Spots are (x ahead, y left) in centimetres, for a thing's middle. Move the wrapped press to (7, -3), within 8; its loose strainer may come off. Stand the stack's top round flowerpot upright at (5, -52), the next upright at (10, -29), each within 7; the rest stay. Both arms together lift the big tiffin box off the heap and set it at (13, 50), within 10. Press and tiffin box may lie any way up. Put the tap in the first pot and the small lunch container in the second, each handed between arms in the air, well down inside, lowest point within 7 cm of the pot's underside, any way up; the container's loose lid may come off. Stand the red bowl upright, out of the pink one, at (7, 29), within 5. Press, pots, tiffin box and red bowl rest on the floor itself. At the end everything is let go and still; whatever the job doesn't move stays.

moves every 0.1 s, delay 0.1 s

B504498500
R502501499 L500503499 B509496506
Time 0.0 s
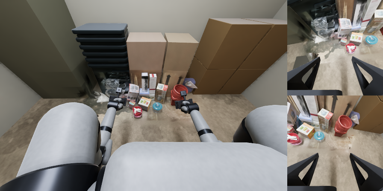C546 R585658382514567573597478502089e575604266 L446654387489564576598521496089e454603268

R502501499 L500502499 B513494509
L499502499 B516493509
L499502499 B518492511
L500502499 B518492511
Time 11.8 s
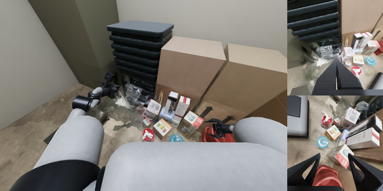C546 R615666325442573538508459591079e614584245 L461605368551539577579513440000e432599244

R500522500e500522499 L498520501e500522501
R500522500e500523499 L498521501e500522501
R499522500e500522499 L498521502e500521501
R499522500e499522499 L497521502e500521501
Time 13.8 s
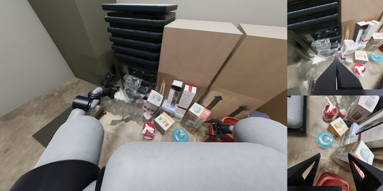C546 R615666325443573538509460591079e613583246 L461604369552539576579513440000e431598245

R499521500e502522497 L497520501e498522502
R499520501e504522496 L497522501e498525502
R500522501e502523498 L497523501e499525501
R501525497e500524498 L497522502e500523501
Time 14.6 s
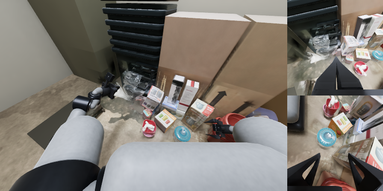C546 R615665324442572538508459591079e614583244 L462604367552539576579513440000e432598243

R501524498e500523498 L497521502e500522501
R499522499e501522497 L497519501e499522502
R499516500e503517497 L497516501e498519501
R500510501e501511498 L497511502e499512501
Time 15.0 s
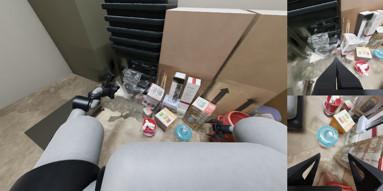C546 R613660324442572538509459591079e611577243 L459599367552539576579513440000e429592243

R501506500e500507498 L497505502e500507501
R500504500e501505498 L497503502e499506501
R500506498e501505497 L497503501e499506501
R500505499e502505497 L498504501e498506501
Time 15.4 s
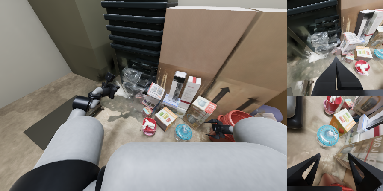C546 R615666327442572537509460591079e614584248 L461604369551539577579513441000e432598245

R500504500e503505497 L498504501e498507502
R500504501e502506498 L497506502e499507501
R500505500e500506499 L497504502e500505501
R500504500e500505498 L497503502e500505501
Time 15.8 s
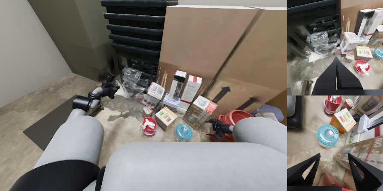C546 R612662328442572538509460591079e611580248 L459601371552539576579513440000e429595247

R501505499e501505498 L497503501e499505501
R500505499e502505497 L497504501e498506501
R500503501e502505497 L497504502e498507502
R500504501e501506499 L497505502e500507501
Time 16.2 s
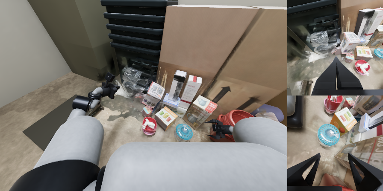C546 R612663328442573537508460591079e610581248 L459602371552539576579513440000e429595247

R500505500e500505499 L496503502e500504501
R499504500e500505499 L496503502e500504501
R501505499e500505498 L497503502e499505501
R500505499e501506498 L497503501e499505501
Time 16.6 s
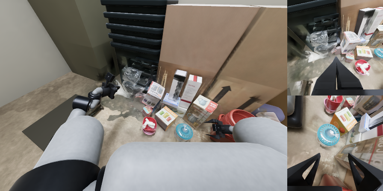C546 R612663327442573537510460591079e611580248 L459601371552539576579513440000e429595247

R500504501e502505498 L497503502e498506502
R500503501e503505498 L497504502e498507502
R500503501e501505498 L497505502e500506501
R500502501e500503499 L496501502e500503501
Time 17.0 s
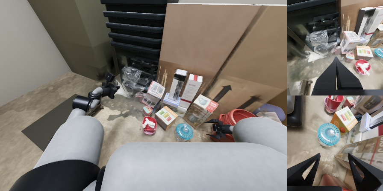C546 R615662318443573538509460591079e612580239 L461601363552539576578513439000e430595239

Re500502499 L496500502e500501501
Re500502499 L496500502e500501501
Re500502499 L496500502e500501501
L497500502
L498500501
hold
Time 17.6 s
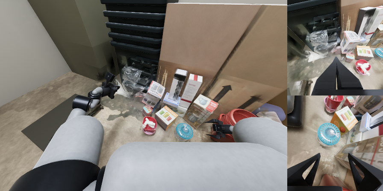C546 R615662318443573538510460591079e612580239 L461601363552539576578513439000e430595239

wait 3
R500507501e500508500 L500508500e500508500
R500514501e500515500 L500515500e500515500
R500520500e500520500 L500520500e500520500
R500522499e500521500 L500521500e500521500
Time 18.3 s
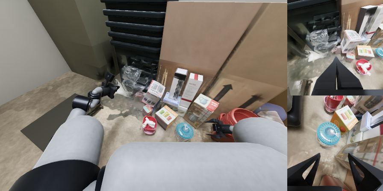C545 R616663327442572537508460591079e615581247 L461602369550539577580513441000e433596244

R500522499e500522500 L500521500e500521500
R499522497e502521498 L501521500e499522500
R500521499e504521498 L502523499e499525500
R502522499e502521500 L502523499e499524500
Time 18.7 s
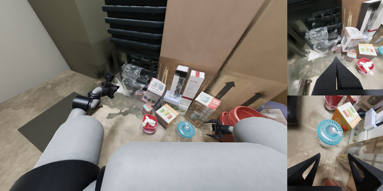C546 R615665324442572539510459591079e613583244 L461603368551539577579514440000e431597244

R502524497e501522500 L502522499e500523500
R502523498e500521500 L501522499e500522500
R502522499e501521501 L501522500e500522500
R502522499e501521501 L501521500e500521500
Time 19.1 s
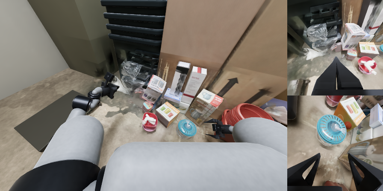C546 R612665324442572538510459591079e611583243 L458603367550539577580514441000e430597243

R502521499e501521501 L502521499e500521500
R500521499e502520498 L502520499e498522500
R498521500e504521498 L503523499e498525500
R501523499e502522500 L502524499e499524500
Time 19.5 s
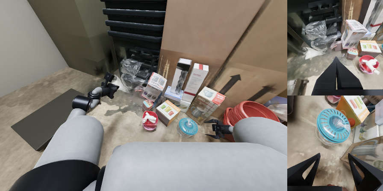C545 R616661322442572539510459591079e614579242 L461600365550539577580514441000e433594240

R501518497e501516500 L502516499e500516500
R501511497e500509500 L502509499e500510500
R500506498e501505500 L502504499e499505500
R501506498e501504500 L502504499e499505500
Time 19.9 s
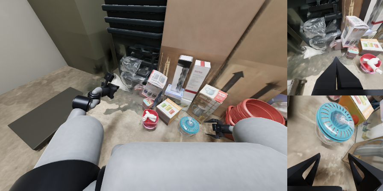C546 R614665325442572539510459591079e612582245 L459603369550539577580514441000e431597244

R501506498e502504499 L502505499e499505500
R500504499e503504499 L503505499e498506500
R500503500e504503498 L502504499e498507500
R500504499e503504500 L502506499e499507500
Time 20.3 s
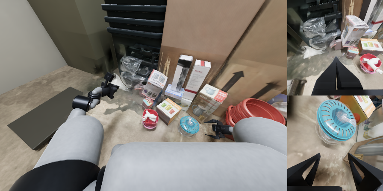C546 R614665325442572539510459591079e612583245 L459604369550539577580514441000e431597244

R501505498e501504500 L502504499e500505500
R501505498e501503500 L502504499e499504500
R501506498e501504500 L503504499e499505501
R500504498e502504499 L502504499e499506501
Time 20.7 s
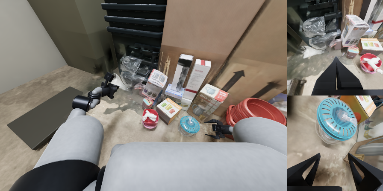C545 R611664322442572539511460591079e608581242 L456602367550539577579514441000e427596242

R499503499e503503498 L502505499e498506501
R500504498e504503498 L502505499e498507500
R501504500e503504500 L502506499e499507500
R501506498e501504500 L502504499e499505500
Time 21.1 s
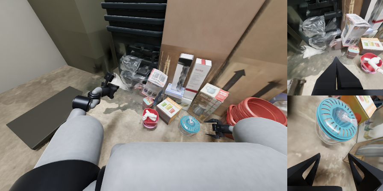C545 R610663323442572539510459591079e609581242 L456602367550539577580514441000e427596242

R501504498e501503500 L502503499e499504500
R501504497e502502499 L503502499e499503500
R500503497e502501499 L503502499e498503500
R501503497e502501499 L502502499e498503500
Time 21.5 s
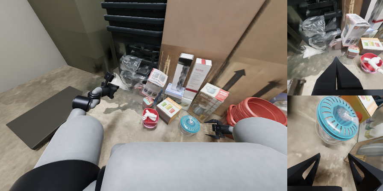C545 R610664322442572539511460591079e608581242 L456602367550539577580514441000e427596242

R500503497e502501499 L502502499e499503500
R500502499 L502502499
L501502499
L501502499
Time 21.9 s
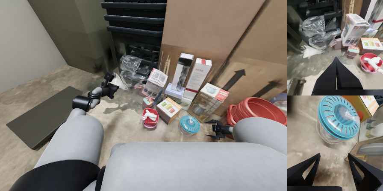C545 R611664322442572539511460591079e608581243 L456602367550539577580514441000e427596242

hold
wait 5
R490511505
R481521510
R474525514
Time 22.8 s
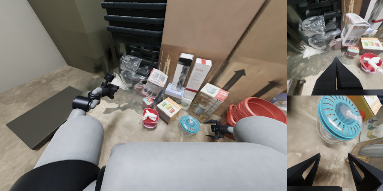C545 R609667323443573537509460591079e607583244 L456602366551539577579514441000e427596242

R475523515
R477513512
R476505508501501500500
R472500499501498500500
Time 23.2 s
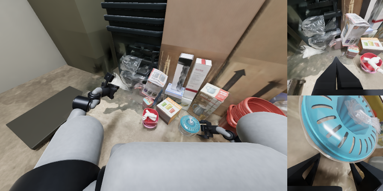C545 R597673329442572539510459591079e602589246 L456602366551539577579514441000e427596242

R470503487500497500500
R468506481499497500500
R468505482498497500500
R469503485499496500500
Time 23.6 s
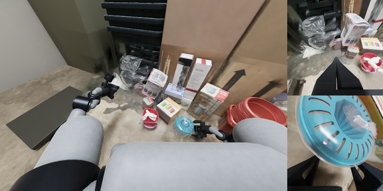C545 R584674325440572536506458591079e602589239 L456602366551539577579514441000e427596242

R468502485499496500500
R466503486499496500500
R466504487499496500500
R468503492
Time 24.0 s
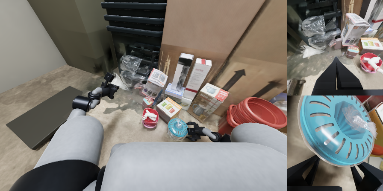C545 R571674321439572533500459591079e601590234 L456602366551539577579514441000e427596242

R468501497500499500500
R469501500500499500500
R471502500499499500500
R493490500
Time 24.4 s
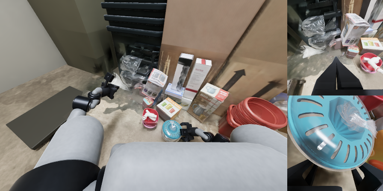C545 R560674321439573531498459591079e601590232 L456602366551539577579514441000e427596242

R513477501
R524460501e528469494
R522449499e532461492
R501448506499497504485
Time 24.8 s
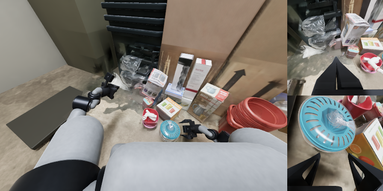C545 R566657323438571533499457590079e605585231 L456602366551539577579514441000e427596242

R487457511497496508485
R470466524498495513472
R463471538500495515479
R462470547501496516478
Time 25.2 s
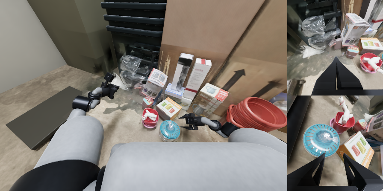C545 R557647328427564525499462592046e609580235 L456602366551539577579514441000e427596242

R463469548502496516489
R470474537502497513495
R477480527501498511500
R489490513500499506500
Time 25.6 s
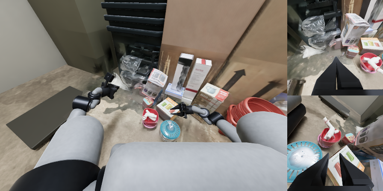C545 R543637344414547521501461592029e602588249 L456602366551539577579514441000e427596242

R496496505
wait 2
B502504494
B503507489
B504511484
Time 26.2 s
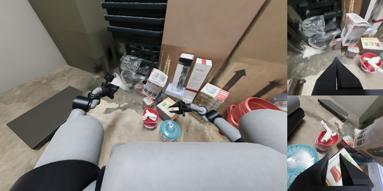C545 R542636345414545522502461592029e600589251 L456602367551539577579514440000e427596243

B504513482
B504514481
B503514481
B503514481
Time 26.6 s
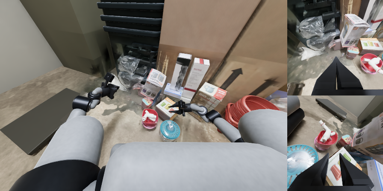C546 R547637345413545521502461592029e604590251 L461603367551539577579514441000e432597242

B503514482
B503514482
B503514482
B503514481
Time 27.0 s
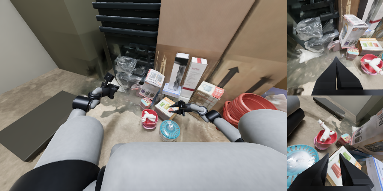C546 R547636348414545523504461592029e603589253 L462602371552539576578514439000e430596248

B503513481
B503513481
B503513482
B502514482
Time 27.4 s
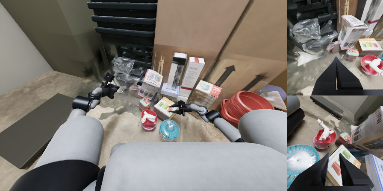C546 R546636348413545521502461592029e605589254 L460602369550539577580514441000e432596244

B502514482
B502514482
B503514481
B503514481
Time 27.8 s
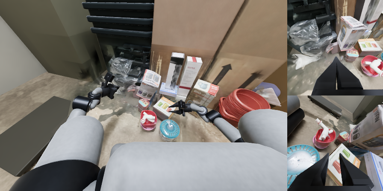C546 R545637348414545522503461592029e602590253 L460603371551539576579514440000e429597247

B503514482
B503514482
B503514482
B503514482
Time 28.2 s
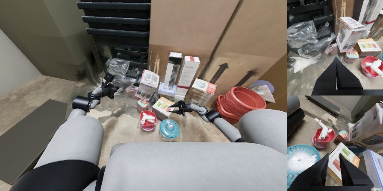C546 R547637344413545522503461592029e604591250 L461604366551539576579514440000e431597242

B502514481
B502514481
B502514481
B503513482
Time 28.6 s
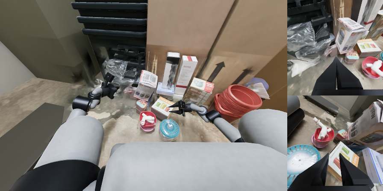C546 R550636347413545522503461592029e607590253 L464603369551539576579514440000e434596245

B503513482
B503513482
B503514482
B503514482
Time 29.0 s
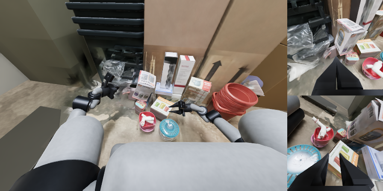C546 R546637345413545521502461592029e604591251 L460604367551539577579514441000e431597242

B503514482
B504514482
B504513481
B504513481
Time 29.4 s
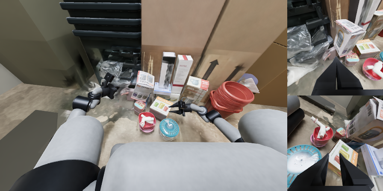C546 R546636351413545521502461592029e605589257 L460602372550539577580514441000e432596247

B504513481
B504514482
B504514482
B504514482
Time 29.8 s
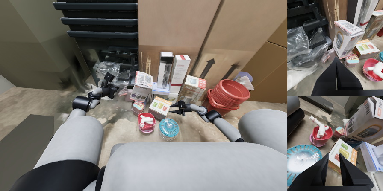C546 R545636353413545522503461592029e603590259 L459603375551539576579514440000e430596251

B505513482
B505513481
B505513481
B504514482
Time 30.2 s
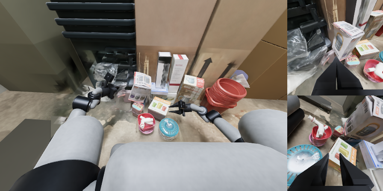C546 R550635346413545521502461592029e608589251 L464602367550539577579514441000e435596242

B504514482
B504514482
B504514482
B504513481
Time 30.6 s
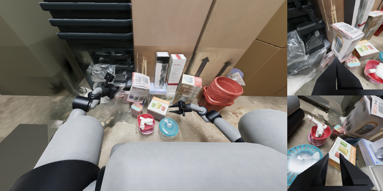C545 R545636349413545521502461592029e603589255 L459602370551539577579514441000e430596246

B504513481
B505513481
B505514481
B505514482
